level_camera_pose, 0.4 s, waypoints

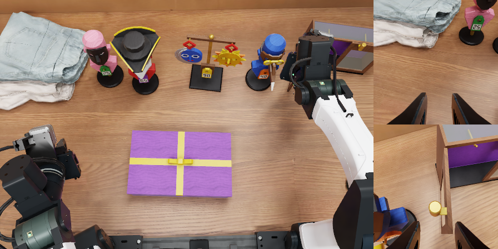R 301 717 418, 25 68 69, 94 0 -35, 30. L -293 694 193, -17 57 80, 98 -1 22, 22. Camera 899, 0 94 33, 100 0 0
R575679355525568569594500465030 L427674298483557580598499522022

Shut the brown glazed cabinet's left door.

R576681358525567570594501465030 L427674298483557580598499521022
